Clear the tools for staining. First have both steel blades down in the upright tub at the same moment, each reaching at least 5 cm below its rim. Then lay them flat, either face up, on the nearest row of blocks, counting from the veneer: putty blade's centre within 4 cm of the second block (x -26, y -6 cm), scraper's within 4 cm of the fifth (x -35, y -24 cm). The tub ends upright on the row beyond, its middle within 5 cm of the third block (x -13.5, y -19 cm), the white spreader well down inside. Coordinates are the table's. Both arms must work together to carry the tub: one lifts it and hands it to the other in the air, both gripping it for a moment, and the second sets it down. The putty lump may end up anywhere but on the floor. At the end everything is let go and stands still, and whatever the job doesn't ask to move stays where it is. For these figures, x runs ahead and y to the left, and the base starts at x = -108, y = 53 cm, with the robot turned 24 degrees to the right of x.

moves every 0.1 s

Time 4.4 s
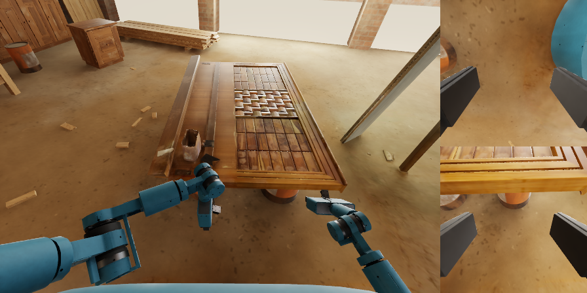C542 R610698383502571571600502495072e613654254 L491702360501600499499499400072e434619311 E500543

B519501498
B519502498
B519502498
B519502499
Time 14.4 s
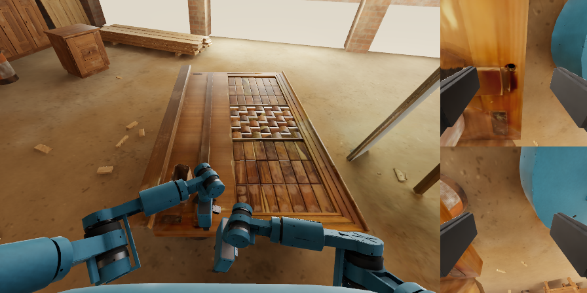C542 R495707321477597492492490401072e583628301 L486703358501600499500499400072e429620309 E500543

R488502488498512491500e475484511
R491502491499512491500e476484509
R493502493500512492500e478485508
R496502495501512493500e481486507
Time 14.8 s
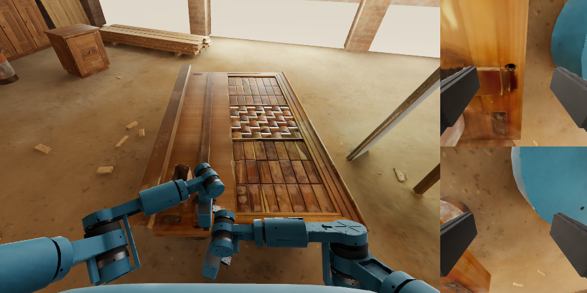C542 R492708317488599494472491405072e573621304 L486703358501600499500499400072e429620309 E500543

R497501497502511493500e482487505
R498501498502510494500e483488504
R499501499502509495500e485489503
R500501501503508495500e488491502
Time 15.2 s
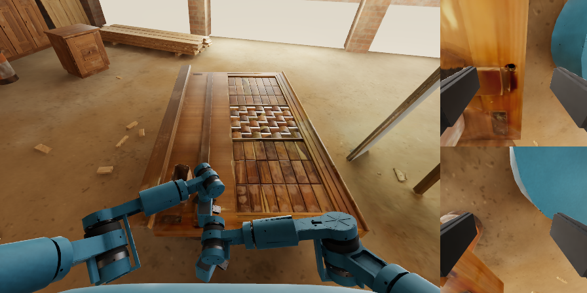C542 R491708316496600498457496410072e567617306 L486703358501600499500499400072e429620309 E500543

R500500501502506496500e489493501
R500500500501504498500e493495501
Re497497501
Re498499500
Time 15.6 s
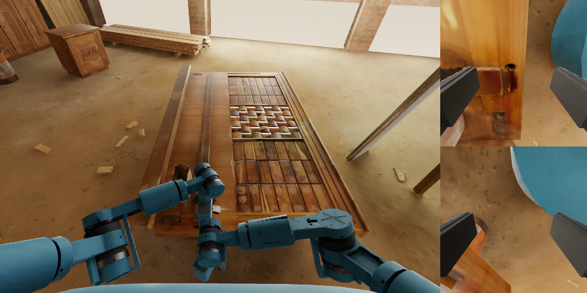C542 R492709316499600499452499412072e564615307 L486703358501600499500499400072e429620309 E500543

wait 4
B505500500
B510500500
B515500500
B518499500
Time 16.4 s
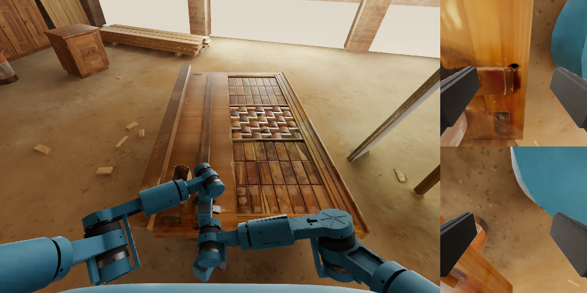C542 R492709317499600499452499412072e564615307 L486703359501600499500499400072e429620310 E500543

B519499500
B520499500
B520498500
B520498500
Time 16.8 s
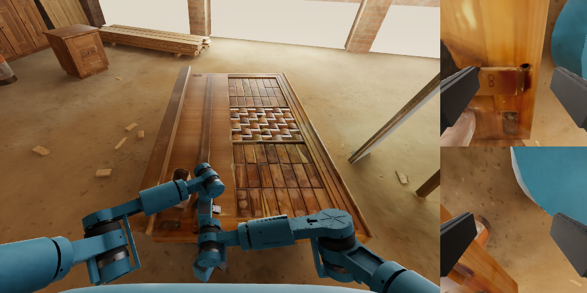C543 R498706314499600499452499412072e571612305 L492700356501600499500499400072e436617307 E500543

B519498501
B519498501
B519498500
B519498500
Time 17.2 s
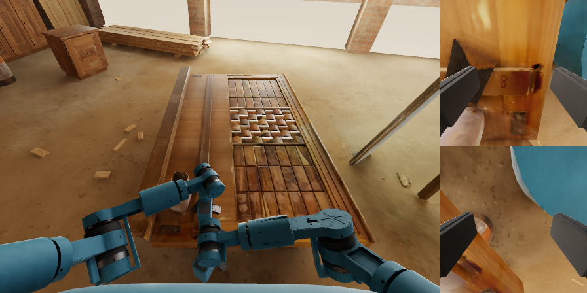C543 R494711316499600499451499413072e567617306 L488705358501600499499499400072e432622309 E500543

B519498500
B519498500
B519498500
B520498500
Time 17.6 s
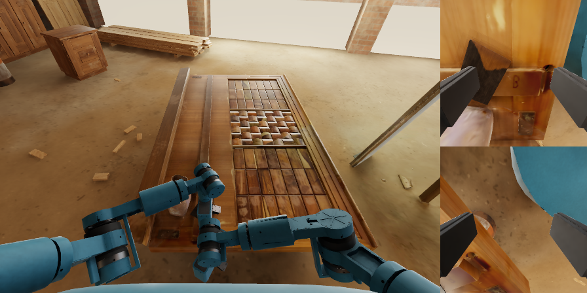C542 R499709315499600499452499412072e571615306 L492703357501600499500499400072e436620308 E500543

B520498500
B520498500
B519498500
B519498500
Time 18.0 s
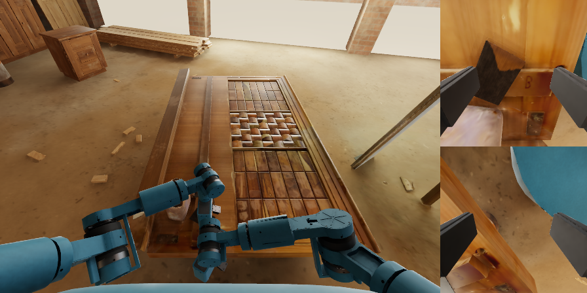C543 R495706316499600499452499412072e568613306 L489701358501600499500499400072e432617309 E500543

B519498500
B519498500
B519498501
B519498501
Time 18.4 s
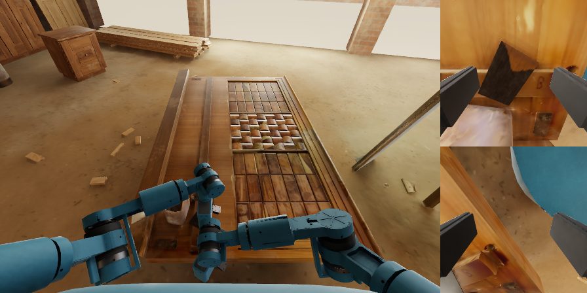C543 R492710314499600499452499412072e565616305 L486704356501600499500499400072e430621307 E500543

B519498500
B519498500
B520498500
B520498500
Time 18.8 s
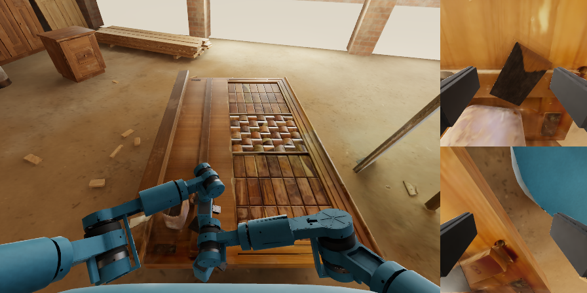C543 R492711315499600499452499412072e565617305 L486705357501600499500499400072e430622307 E500543

B520498500
B519498500
B519499500
B519499500
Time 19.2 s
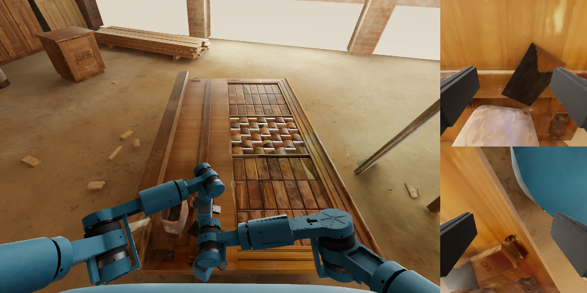C542 R492708317499600499451499413072e565614307 L486702359501600499499499400072e430619310 E500543

B519498500
B519498500
B519498500
B519498500
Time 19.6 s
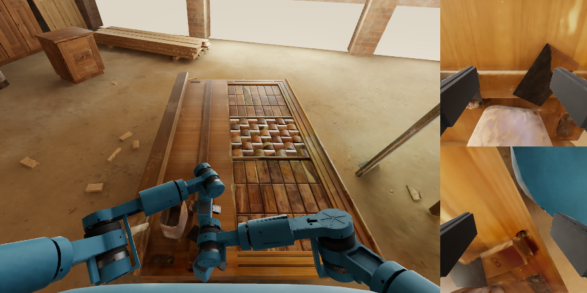C542 R490707316499600499450499414072e563613305 L485701359501600499497499400072e428618311 E500543

B520498500
B520498500
B520498500
B519498500
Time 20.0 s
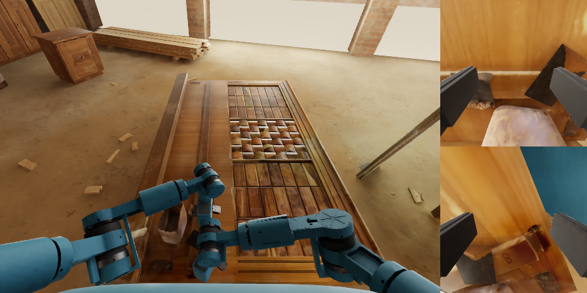C543 R492708315499600499451499413072e565615305 L487703357501600499499499400072e430619308 E500543

B519498500
B519498500
B519498500
B519498501
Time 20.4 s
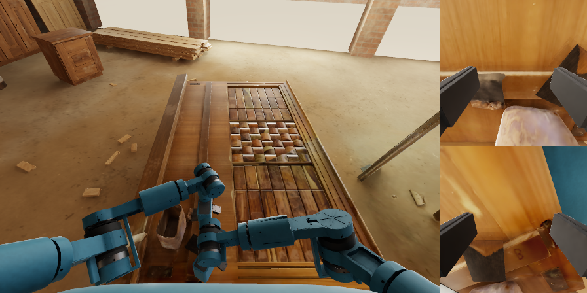C543 R491709316499600499451499413072e564615306 L486703358501600499499499400072e429620309 E500543

B519498500
B519498500
B519498500
B520498500
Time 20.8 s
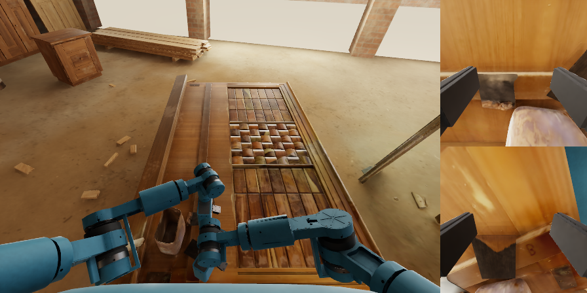C542 R493708319499600499451499413072e566614310 L488702362501600499499499400072e431619313 E500543

B520498500
B520498500
B519498500
B514499500
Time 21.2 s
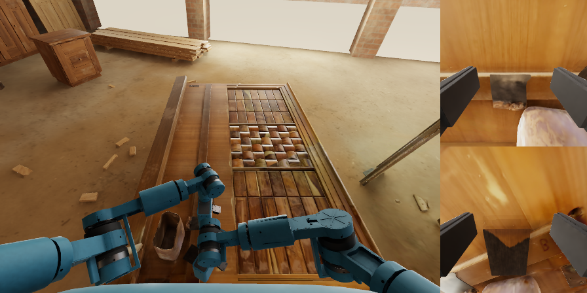C543 R495713317499600499451499413072e567619307 L489707359501600499499499400072e432624311 E500543

B509499500
hold
hold
hold
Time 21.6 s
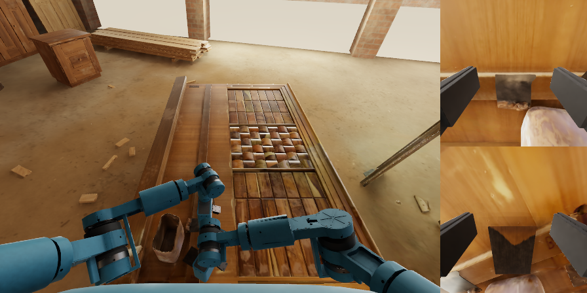C543 R494708317499600499451499413072e566614306 L488702359501600499499499400072e431619310 E500543

hold
R498505502
R495511504501500499500
R494512505
R494509503
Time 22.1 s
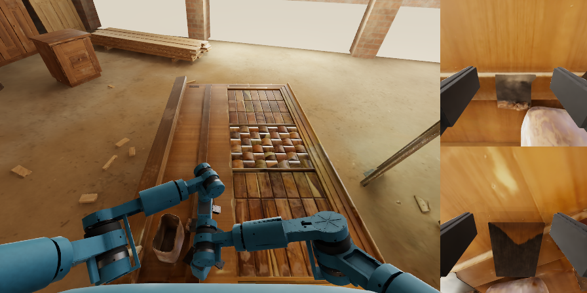C543 R492711319500600501451501413072e563614305 L488702359501600499499499400072e431619310 E500543

R497508501
R500509500
R501507500
R500504500
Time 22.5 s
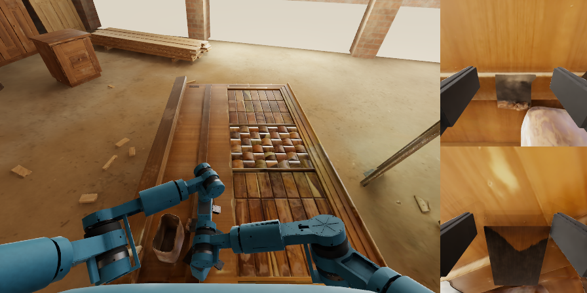C543 R491714319500600501451501413072e561615303 L488702359501600499499499400072e431619310 E500543

R500502500500499500487
R500501500500499500487
R500500499500500500484
R500500499500500500489
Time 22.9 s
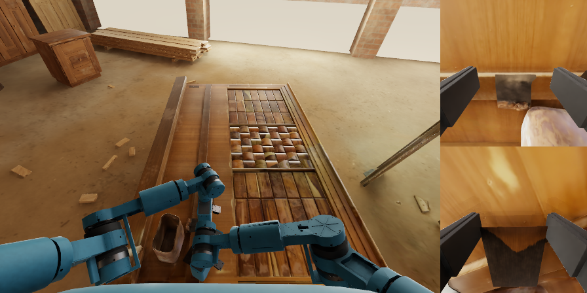C543 R491714319500600501451501413061e561615303 L488702359501600499499499400072e431619310 E500543

R502495499500500500490
R502489498500500500490e507502503
R502486497500500500490e508501503
R501491497
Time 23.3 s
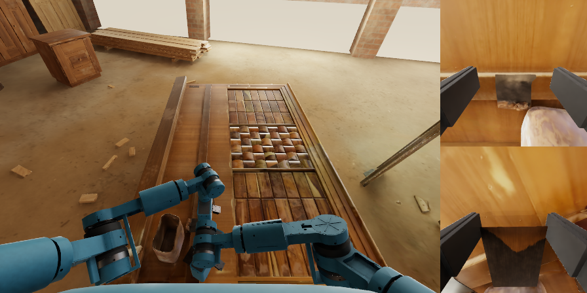C543 R492711318500600500451500413061e563616304 L488702359501600499499499400072e431619310 E500543

R503492497
R505489496
R504488496
R502493498
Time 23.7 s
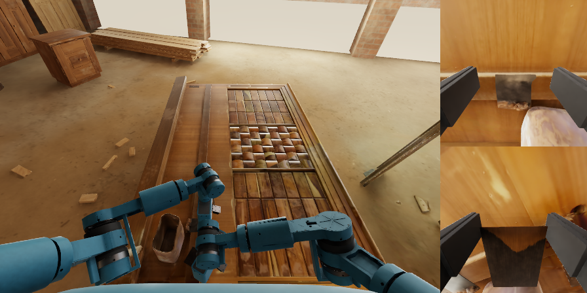C543 R494707316500600500451500413061e566615305 L488702359501600499499499400072e431619310 E500543

R501498500
hold
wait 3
L496510500e499503498
L489527499e497509494
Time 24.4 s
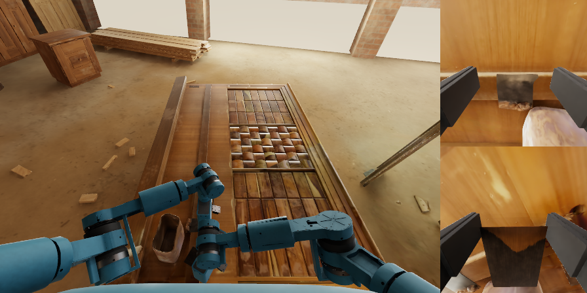C543 R494707316500600500451500413061e566615306 L487705359501600500498500400072e431619310 E500543

L487531497500499501500e496510493
L492517497e498506496
L498504499
hold
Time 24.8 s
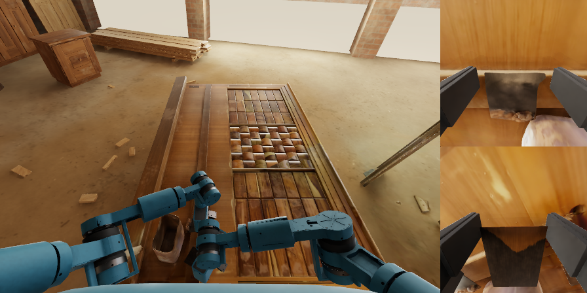C543 R494707316500600500451500413061e566615306 L484711358499600499499499400072e430622308 E500543

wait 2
L502503500500500499500
L503506500
L502505500
L501503500
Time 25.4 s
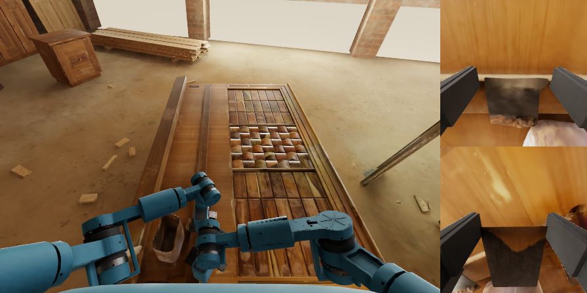C543 R494707316500600500451500413061e566615306 L484713359500600500499500400072e431622308 E500543

L500502500
L500502500
L500502500499500500489e505503496
L500501500499500500489e505503495
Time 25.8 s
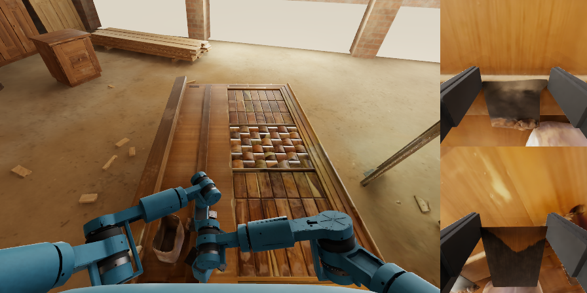C543 R494707316500600500451500413061e566615306 L484713360500600500499500400066e432622308 E500543

L502500498500499499491
L501500499500500500492
L505500499500500500493
L509498501500500500493
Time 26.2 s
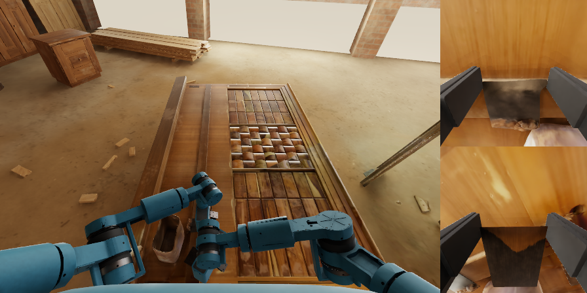C543 R494707316500600500451500413061e566615306 L486713359500600499500499400065e434621307 E500543

L509497500
L505498500500500500514
L502499500500500500507
L500502500
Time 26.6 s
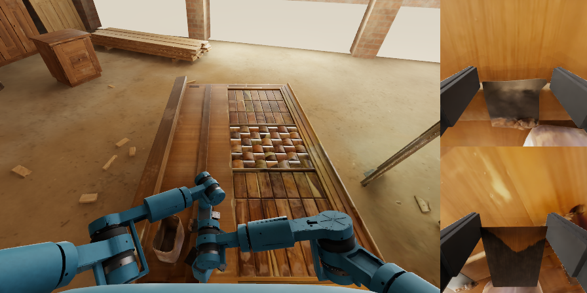C543 R494707316500600500451500413061e566615306 L487713359500600499499499400072e436620307 E500543

L500504500
L500503500
L501502500
L500501500500500500489
